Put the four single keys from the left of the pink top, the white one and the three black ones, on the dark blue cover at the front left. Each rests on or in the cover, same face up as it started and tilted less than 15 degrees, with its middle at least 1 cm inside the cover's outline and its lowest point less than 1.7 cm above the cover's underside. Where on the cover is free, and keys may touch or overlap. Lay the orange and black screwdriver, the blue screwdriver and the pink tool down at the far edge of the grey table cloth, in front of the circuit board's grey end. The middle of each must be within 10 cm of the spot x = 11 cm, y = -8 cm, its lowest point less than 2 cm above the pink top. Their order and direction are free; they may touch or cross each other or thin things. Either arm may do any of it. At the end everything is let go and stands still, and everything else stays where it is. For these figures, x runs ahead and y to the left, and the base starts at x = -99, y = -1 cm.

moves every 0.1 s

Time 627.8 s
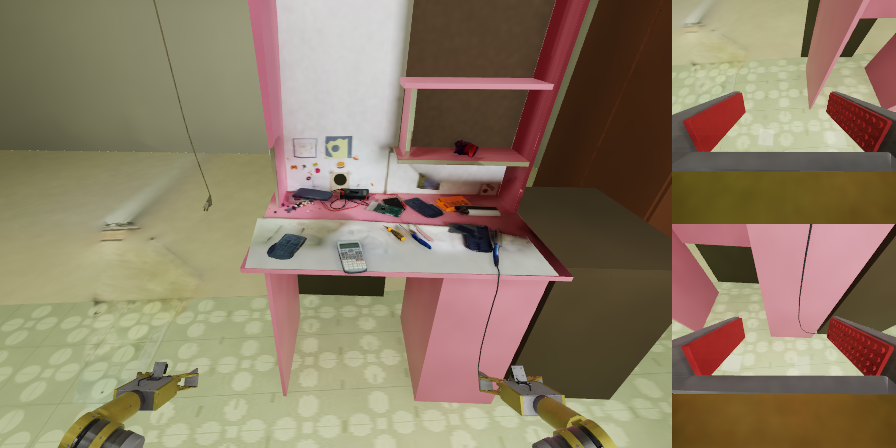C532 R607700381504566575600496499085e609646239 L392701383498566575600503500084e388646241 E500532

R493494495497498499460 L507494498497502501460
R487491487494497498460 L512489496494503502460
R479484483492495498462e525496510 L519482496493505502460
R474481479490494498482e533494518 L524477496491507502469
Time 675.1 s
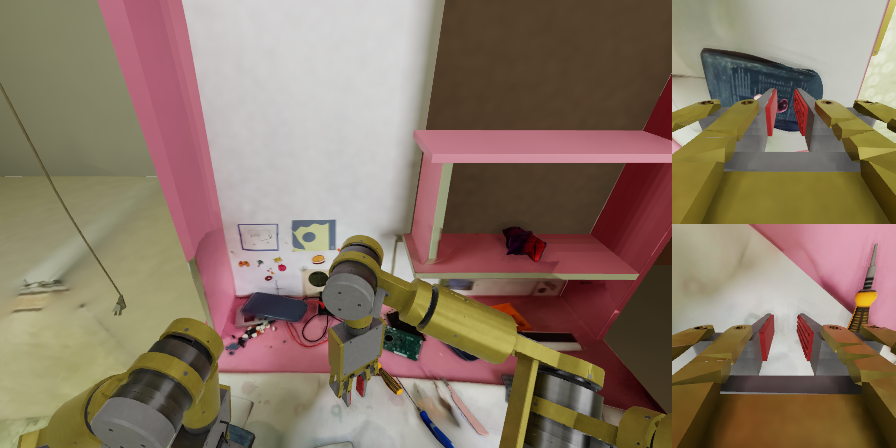C532 R511658341500600500586500552026e575596310 L449658307484599502487500401019e407619303 E500532

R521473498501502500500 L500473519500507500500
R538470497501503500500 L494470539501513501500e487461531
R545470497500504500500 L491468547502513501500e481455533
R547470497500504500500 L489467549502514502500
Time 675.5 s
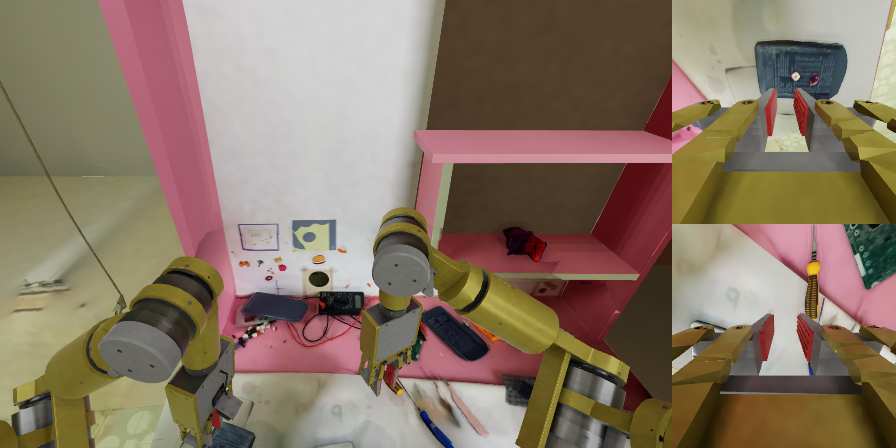C532 R527645339501600500588500548026e584596312 L448645322483598506467500405019e405605312 E500532

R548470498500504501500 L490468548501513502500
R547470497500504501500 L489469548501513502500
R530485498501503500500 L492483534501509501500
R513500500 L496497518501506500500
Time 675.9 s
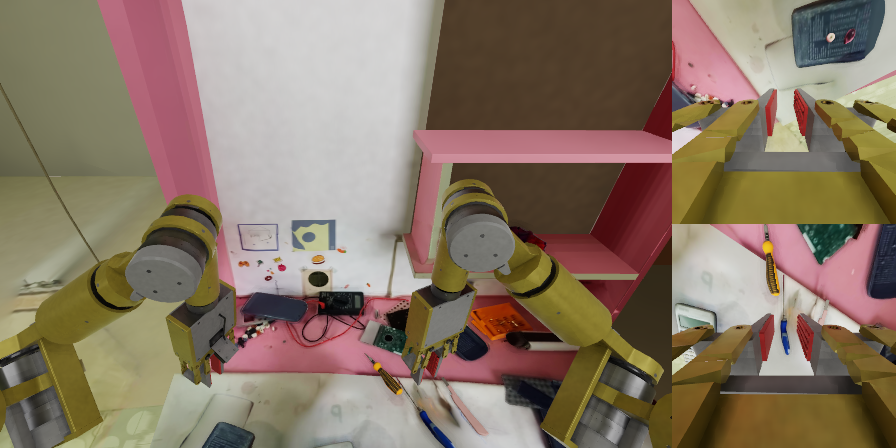C532 R542637338500600500590500543026e595596313 L445636339483598510452500412019e400593319 E500532

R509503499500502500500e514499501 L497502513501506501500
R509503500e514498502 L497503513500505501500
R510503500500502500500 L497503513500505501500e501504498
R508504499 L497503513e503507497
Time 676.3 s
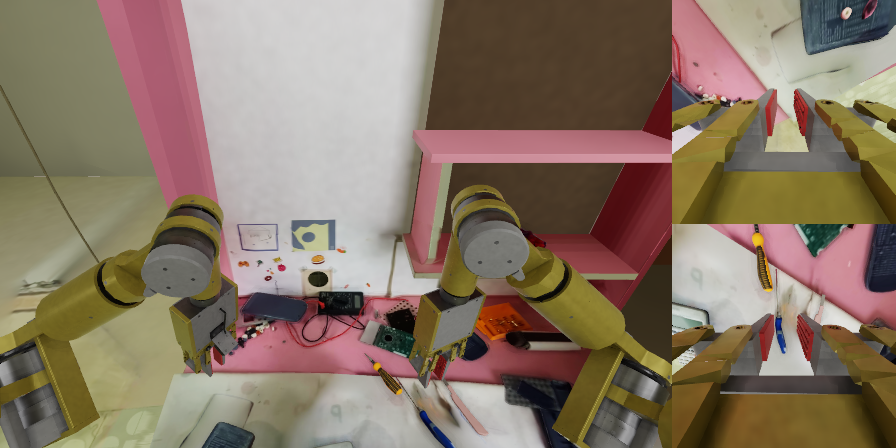C532 R546638337500600500591500541026e599597313 L443638345482598512445500417019e398592319 E500532

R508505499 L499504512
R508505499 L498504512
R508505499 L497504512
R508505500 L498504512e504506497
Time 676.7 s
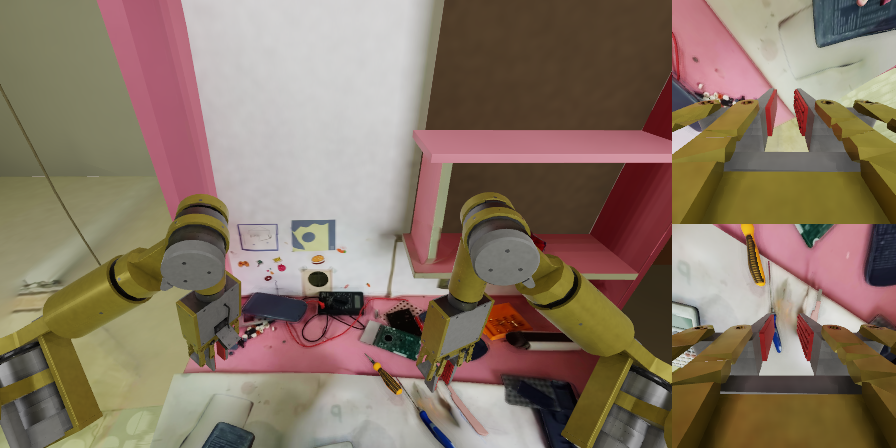C532 R549641337500600500591500541026e602599312 L443640350482598512445500417019e399593319 E500532

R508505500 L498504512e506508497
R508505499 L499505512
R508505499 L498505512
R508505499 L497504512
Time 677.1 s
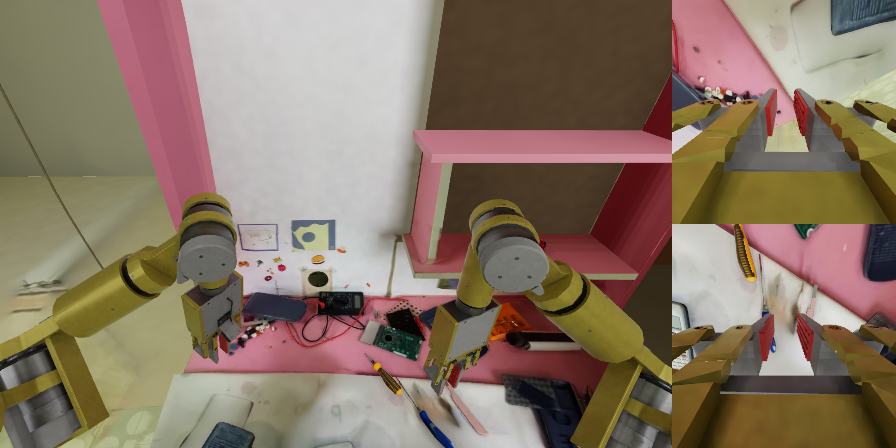C532 R553643336500600500591500540026e606601311 L442642355482598512444499417019e399594318 E500532

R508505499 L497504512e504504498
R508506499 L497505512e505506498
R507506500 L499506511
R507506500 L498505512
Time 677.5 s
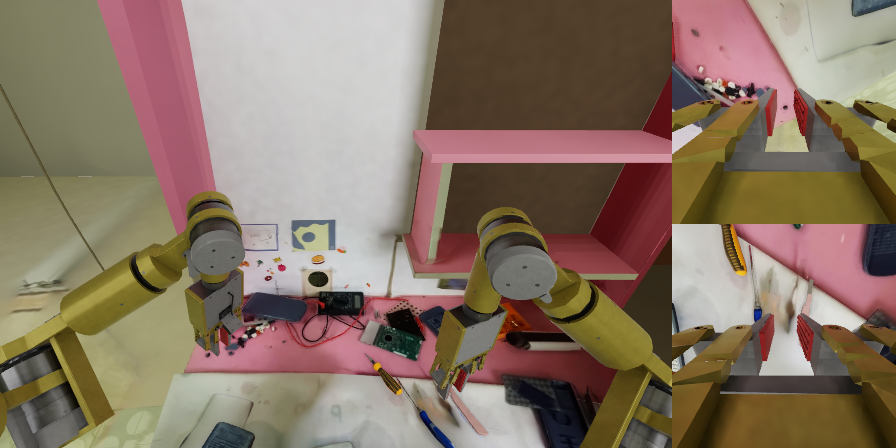C532 R556646336500600500591500540026e609604309 L441645361482598512445499417019e400594318 E500532

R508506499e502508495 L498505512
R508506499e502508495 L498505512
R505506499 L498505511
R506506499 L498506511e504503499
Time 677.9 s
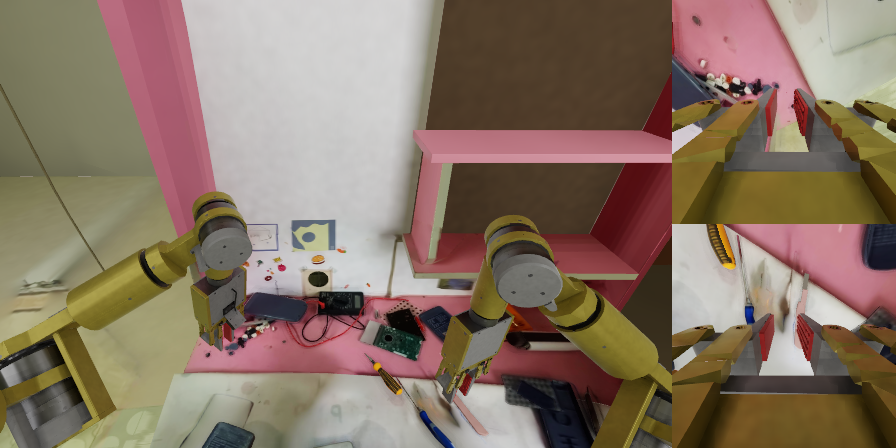C532 R559648336500600500591500540026e611607308 L440647366482598512445500417019e400594318 E500532

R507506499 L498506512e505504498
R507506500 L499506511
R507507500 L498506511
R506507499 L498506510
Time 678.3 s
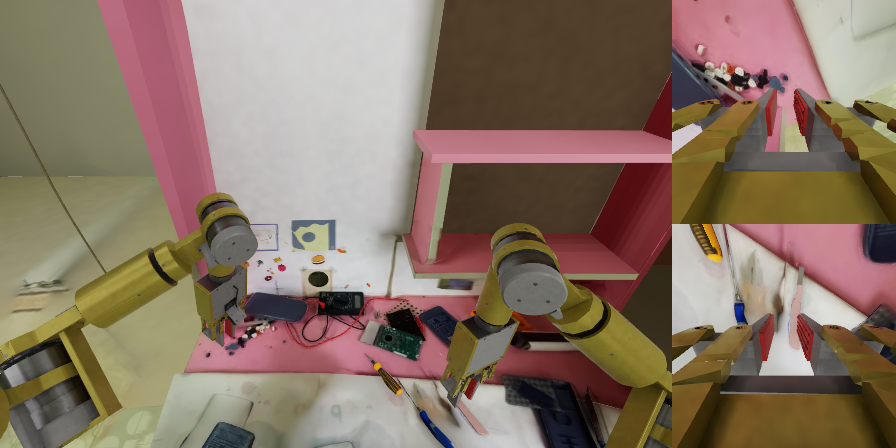C532 R561651336500600500591500540026e613608306 L439650371482598511445499417019e401594318 E500532

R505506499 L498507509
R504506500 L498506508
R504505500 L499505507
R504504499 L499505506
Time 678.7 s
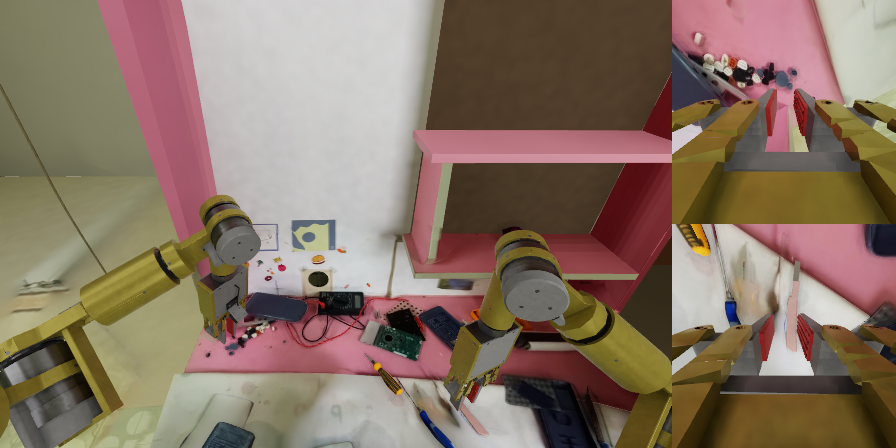C532 R563654336500600500592500540026e615610305 L438653375482598511445499417019e401593318 E500532

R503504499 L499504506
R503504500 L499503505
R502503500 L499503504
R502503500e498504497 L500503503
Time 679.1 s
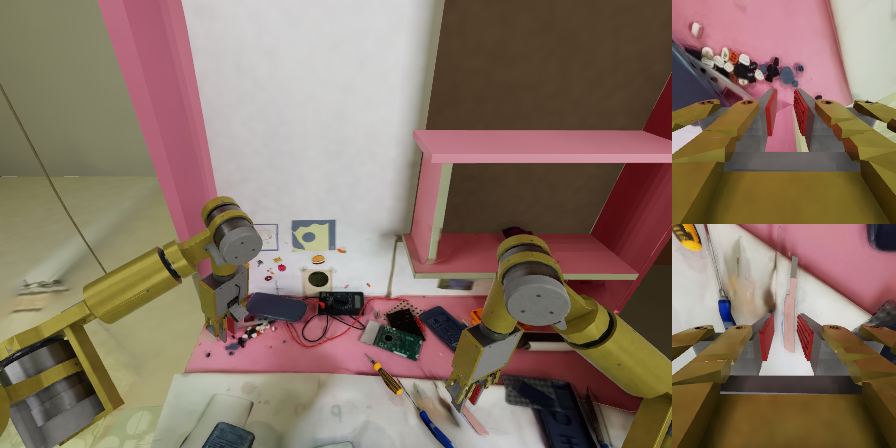C532 R564656335500600500592500540026e617611304 L438655377482598511445499416019e401593319 E500532

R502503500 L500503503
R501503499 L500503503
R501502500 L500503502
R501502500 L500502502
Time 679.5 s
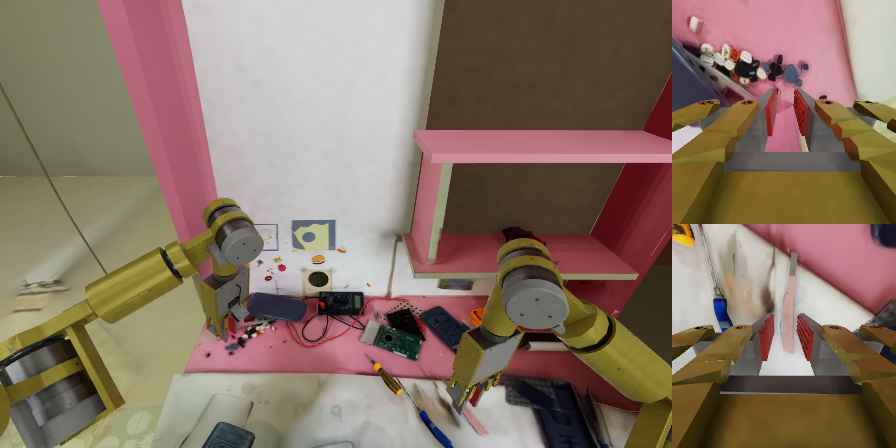C532 R564657335500600500592500540026e616612303 L438656378482598511445500416019e402593319 E500532

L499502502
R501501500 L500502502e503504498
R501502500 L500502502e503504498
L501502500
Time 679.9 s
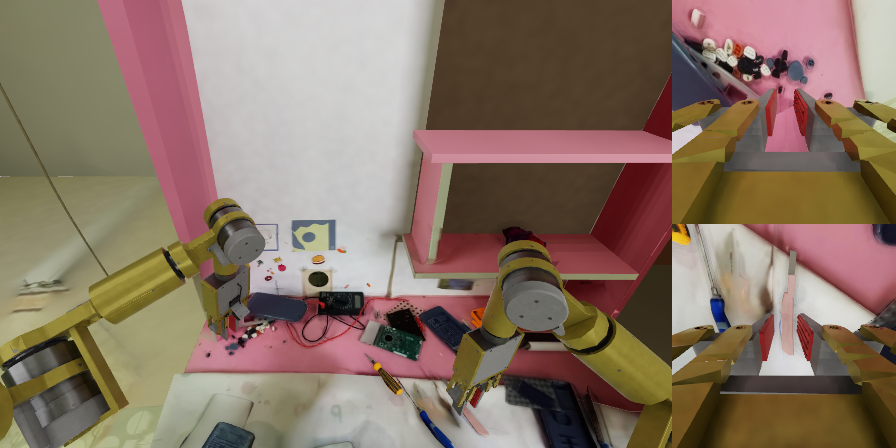C532 R565658335499600500592500540026e617613302 L438657379482598512445500417019e403593318 E500532

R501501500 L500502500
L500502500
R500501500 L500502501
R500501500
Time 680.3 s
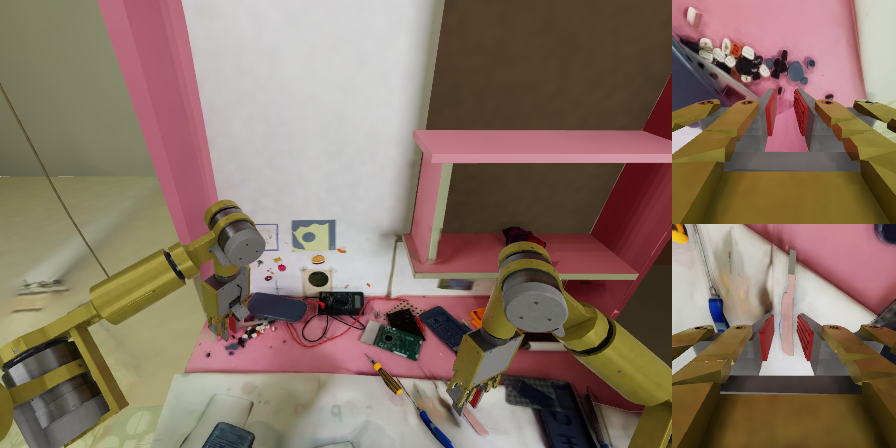C532 R565658335499600500592501540026e617613302 L438658379482598512445500416019e403593318 E500532

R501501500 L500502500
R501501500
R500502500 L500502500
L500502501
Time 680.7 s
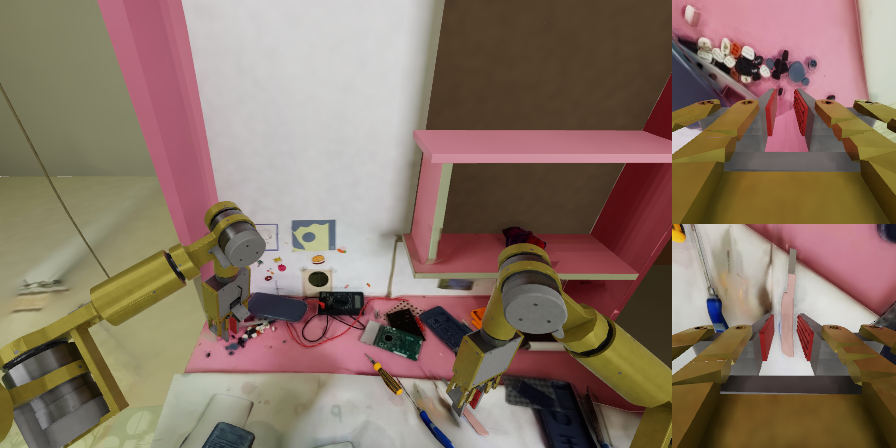C532 R565659335499600500592501540026e617613302 L438659380482598512445500416019e403594318 E500532

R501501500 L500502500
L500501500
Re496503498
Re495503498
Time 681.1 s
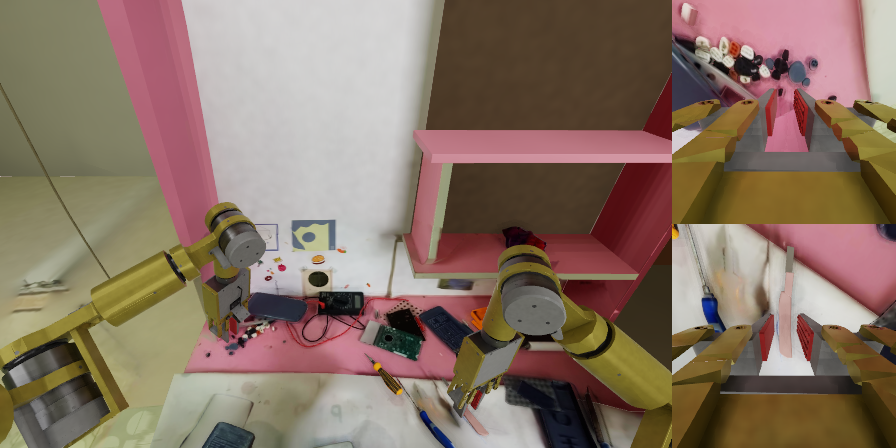C532 R565659335500600500592500540026e617614301 L438659380482598512445500416019e403594318 E500532

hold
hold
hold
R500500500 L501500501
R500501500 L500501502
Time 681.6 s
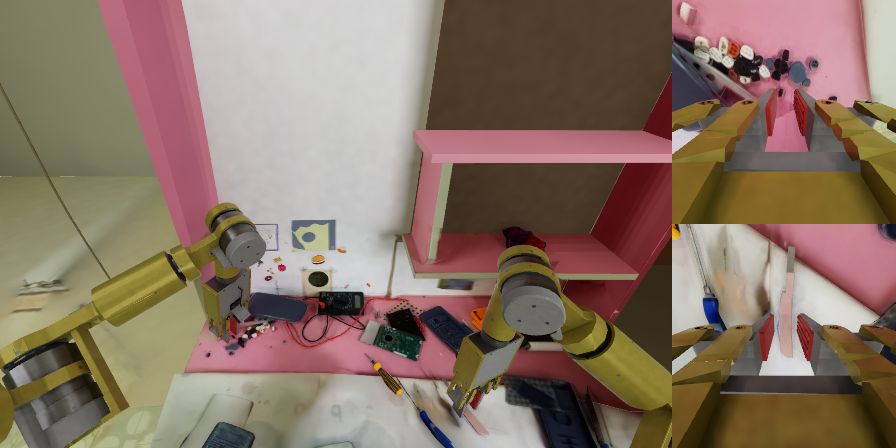C532 R565659335500600500592500540026e617614301 L438660380482598512445500416019e403594318 E500532

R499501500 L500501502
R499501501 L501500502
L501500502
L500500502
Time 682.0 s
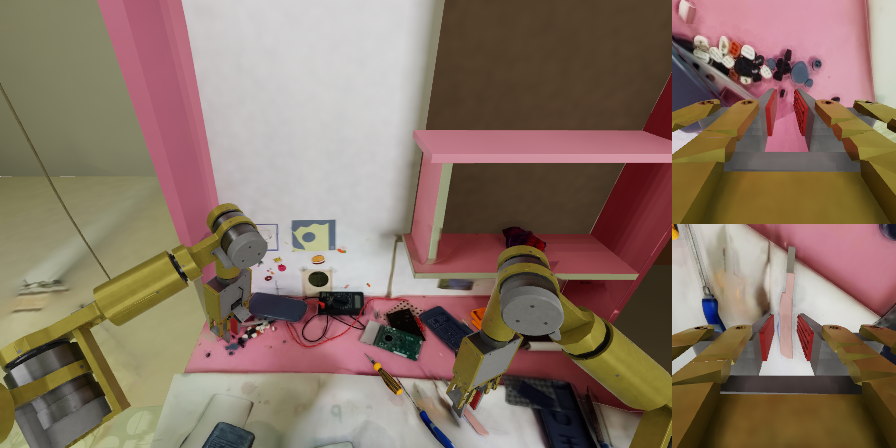C532 R565660336500600500592500540026e617614301 L438660380482598511445499416019e403594318 E500532

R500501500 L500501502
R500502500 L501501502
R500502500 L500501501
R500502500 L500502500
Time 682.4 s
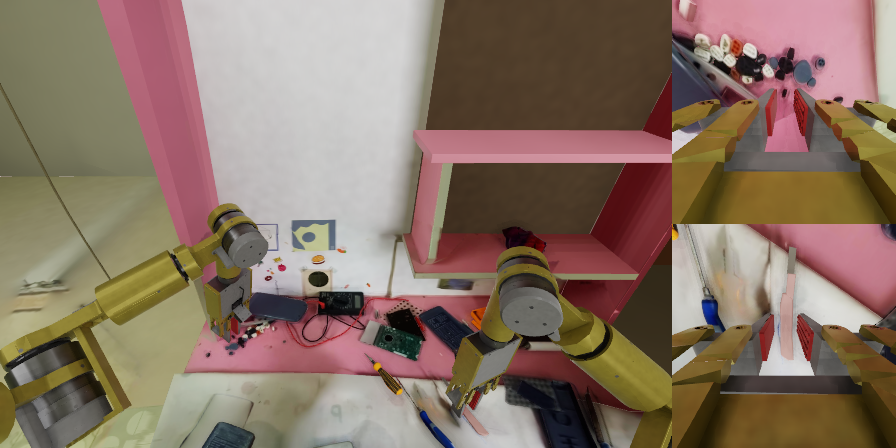C532 R565660336499600500592500540026e617615301 L438661381482598511445500416019e404593318 E500532

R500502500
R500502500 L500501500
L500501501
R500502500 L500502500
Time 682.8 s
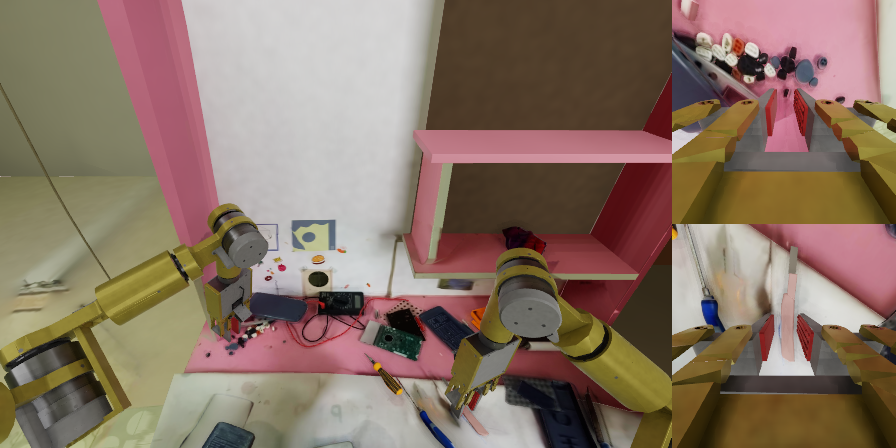C532 R565661336499600500592501540026e617615300 L438661381482598512445500416019e404593318 E500532

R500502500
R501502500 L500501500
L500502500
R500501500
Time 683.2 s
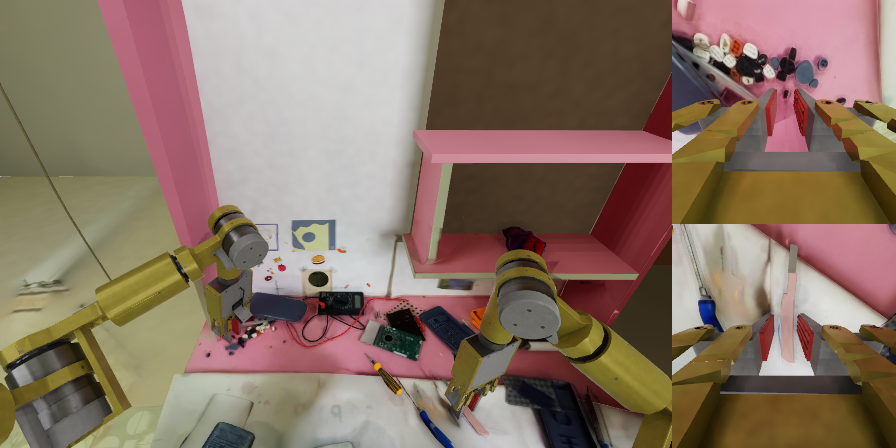C532 R565662336499600500592501540026e617615300 L438661381482598512445500417019e404594318 E500532

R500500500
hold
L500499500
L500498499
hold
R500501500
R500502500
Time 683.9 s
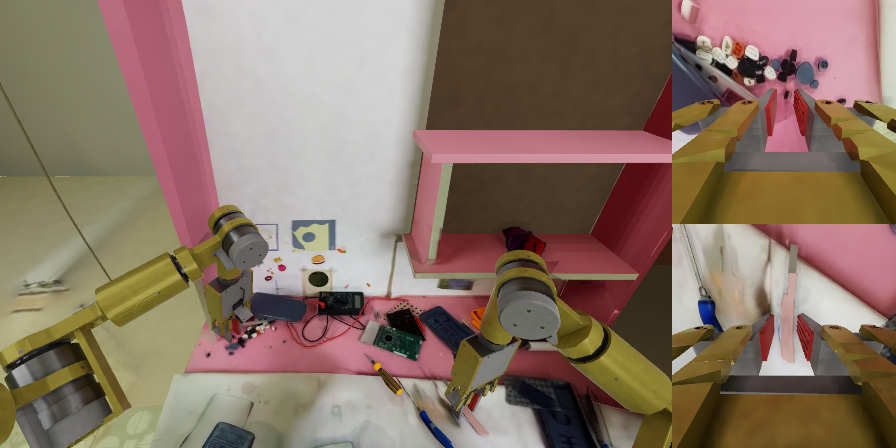C532 R565662336499600500592501540026e617615300 L439661381482598512445500417019e404594318 E500532

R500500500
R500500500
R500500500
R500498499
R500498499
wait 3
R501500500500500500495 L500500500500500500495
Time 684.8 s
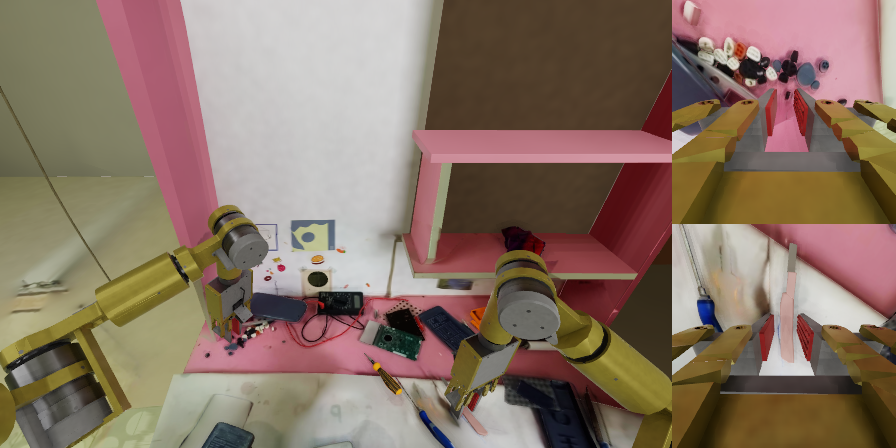C532 R565662336499600500592501540026e617615300 L439661381482598512445500417018e404594318 E500532

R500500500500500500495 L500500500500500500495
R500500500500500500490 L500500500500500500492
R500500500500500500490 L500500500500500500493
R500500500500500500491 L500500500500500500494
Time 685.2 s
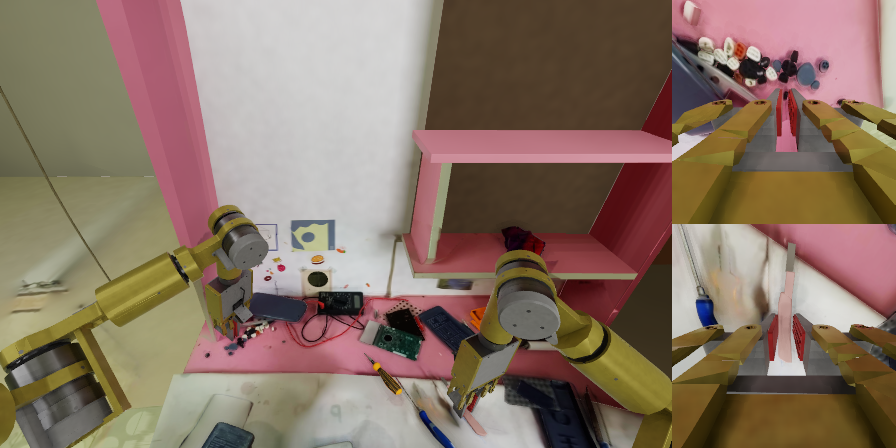C532 R565662336500600500592500540016e617615300 L439661381482598512445500417005e404594318 E500532

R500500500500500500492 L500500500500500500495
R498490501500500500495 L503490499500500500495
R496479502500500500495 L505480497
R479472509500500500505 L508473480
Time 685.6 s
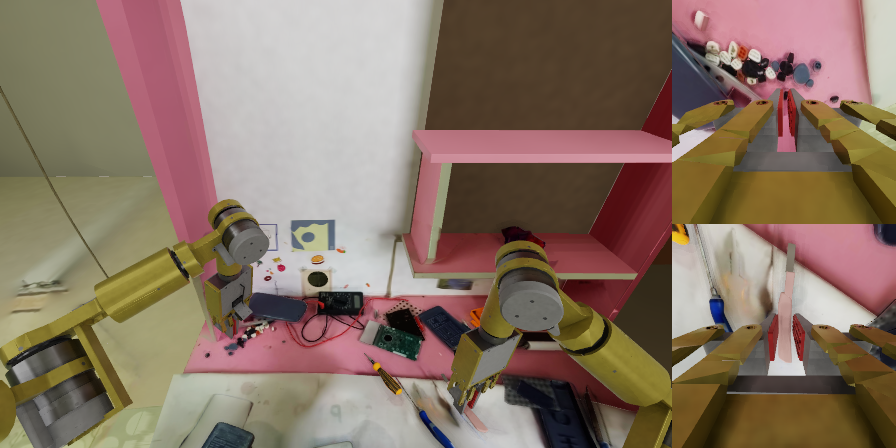C532 R563656336500600500592500540016e613612303 L439656379482598512445500416005e404593318 E500532

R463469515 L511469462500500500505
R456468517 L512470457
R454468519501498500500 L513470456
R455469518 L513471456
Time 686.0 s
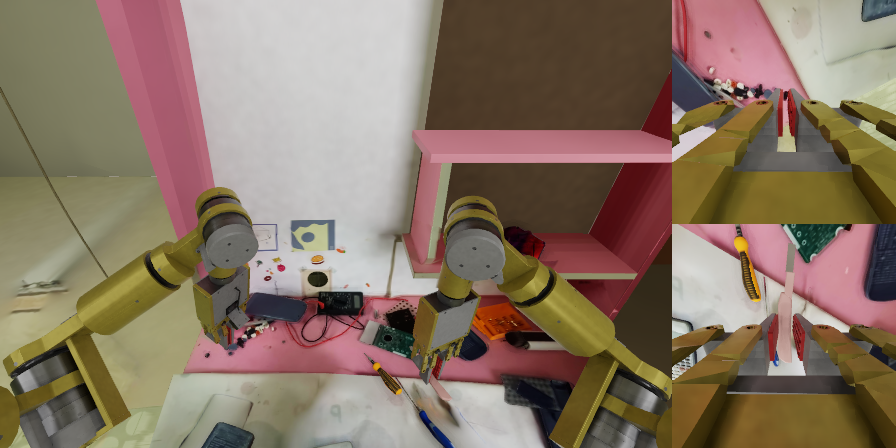C532 R545643344500600500591500541016e597600312 L444642360482598512446500416005e406596317 E500532

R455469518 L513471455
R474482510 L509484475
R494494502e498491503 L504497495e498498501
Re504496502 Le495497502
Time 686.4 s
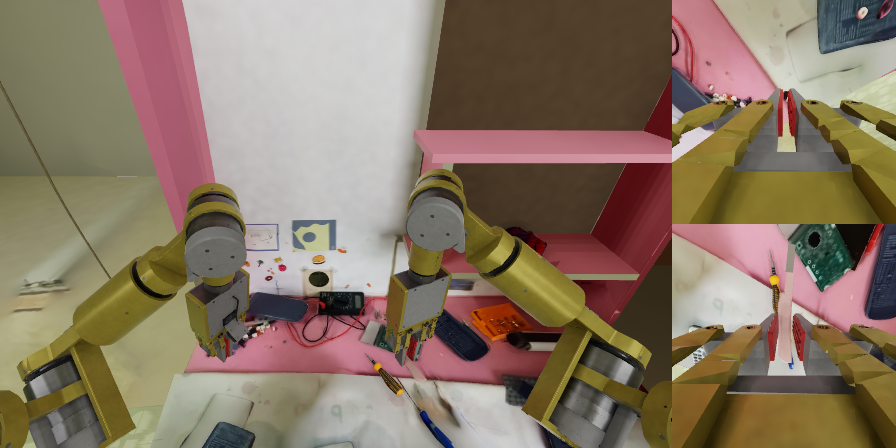C532 R535637347500600500591500542016e589591315 L447637350482598511445499417005e409597316 E500532

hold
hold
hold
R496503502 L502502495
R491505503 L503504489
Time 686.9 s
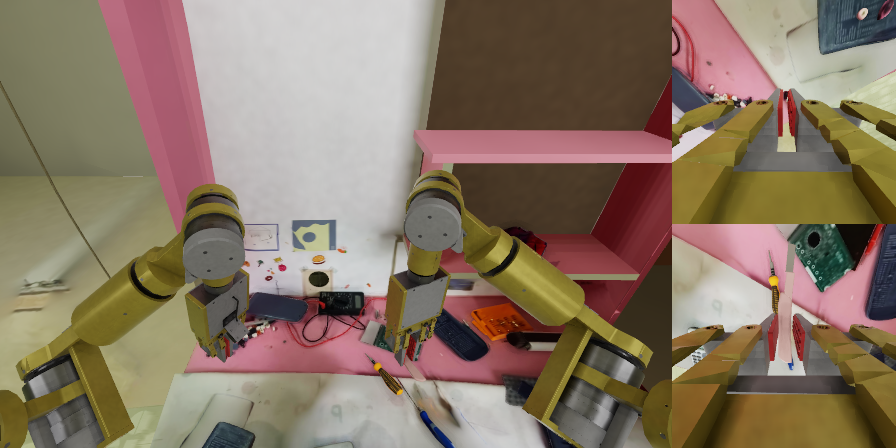C532 R535638348500600500591500541016e589590315 L447637349482598512445500416005e409597316 E500532

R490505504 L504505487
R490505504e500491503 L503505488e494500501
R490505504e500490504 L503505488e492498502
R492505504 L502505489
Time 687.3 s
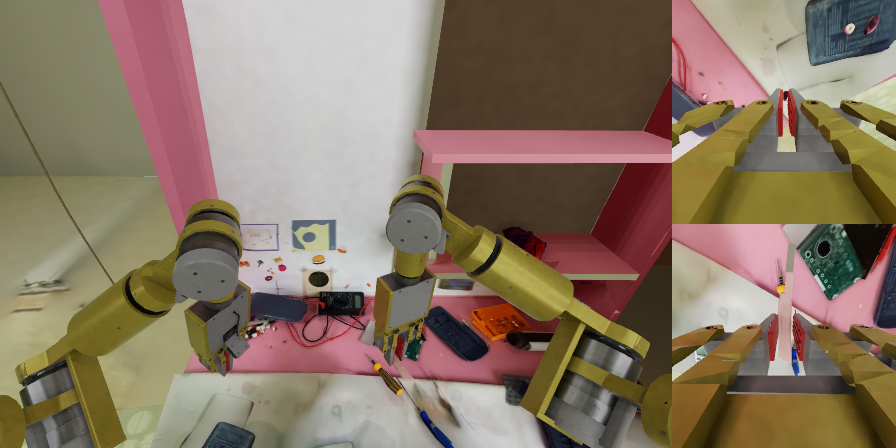C532 R530640350500600500591500541016e587587316 L448639344482598512445500416005e408599315 E500532

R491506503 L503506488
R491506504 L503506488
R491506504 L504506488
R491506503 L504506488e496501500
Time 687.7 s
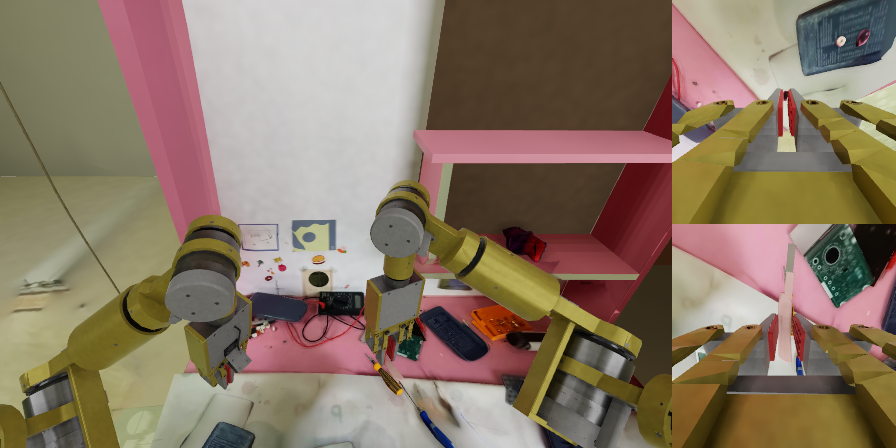C532 R526643352500600500591500541016e584587316 L450642338482598511445500416004e409602314 E500532

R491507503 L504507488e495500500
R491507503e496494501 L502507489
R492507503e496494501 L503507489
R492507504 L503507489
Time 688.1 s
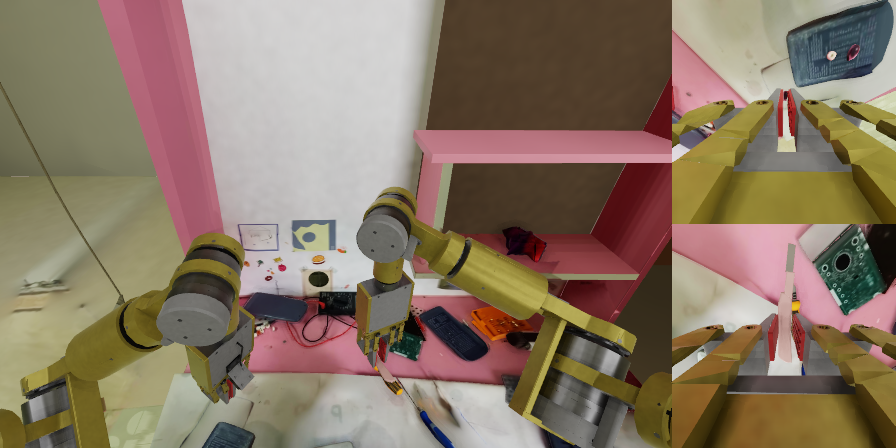C532 R522646353500600500591500541016e582585315 L451645334482598512445500416004e409604313 E500532

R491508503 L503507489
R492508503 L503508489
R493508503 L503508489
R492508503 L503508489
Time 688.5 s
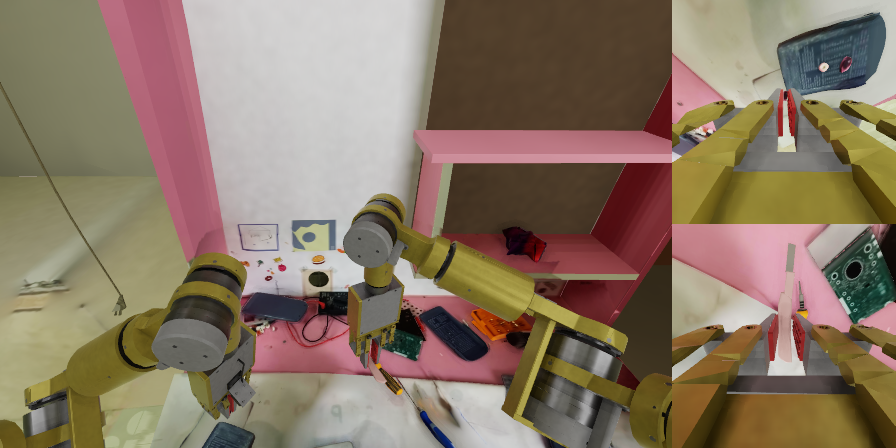C532 R519650355500600500591500541016e579585315 L452648329482598512445500416004e409607311 E500532

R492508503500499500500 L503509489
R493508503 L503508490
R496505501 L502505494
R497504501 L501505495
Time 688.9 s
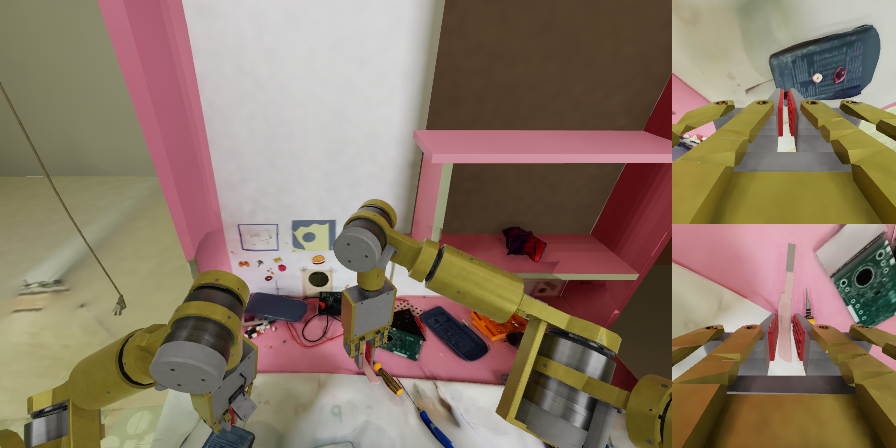C532 R516653356500600500591500542016e577584314 L453651326482598512445500416004e410610309 E500532

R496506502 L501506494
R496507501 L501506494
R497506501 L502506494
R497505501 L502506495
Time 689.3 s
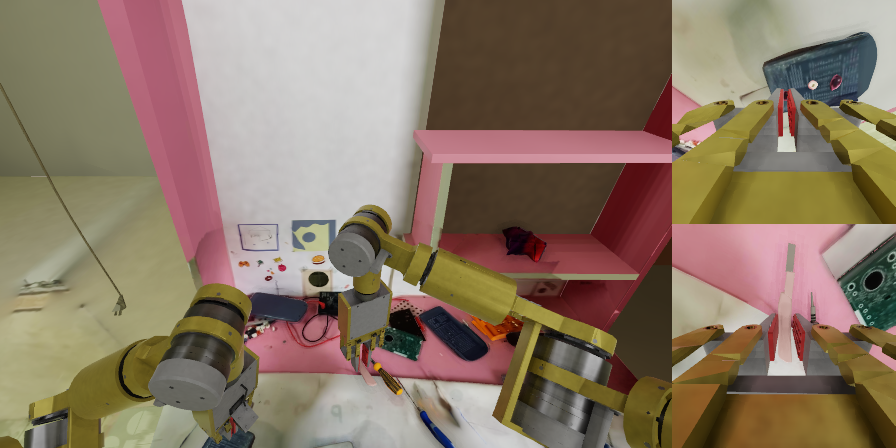C532 R515655357500600500591500542016e575585314 L454654323482598512445500416004e410612308 E500532

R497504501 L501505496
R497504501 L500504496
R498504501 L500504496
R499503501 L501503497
